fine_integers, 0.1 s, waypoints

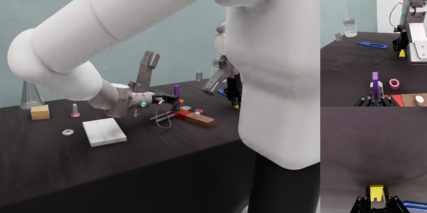R 432 -269 15, 6 -34 -94, 99 17 0, 25. L 478 -26 68, 30 -94 -19, -95 -30 0, 9. Camera -321 454 366, 83 -44 -34, -46 -89 0
43228,-26939,1508,18420,21853,-3245,2503,47756,-2633,6847,15949,-11693,13139,883

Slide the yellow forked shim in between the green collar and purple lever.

43166,-26922,4283,18422,21873,-3273,0,47771,-2625,6846,15924,-11717,13231,0
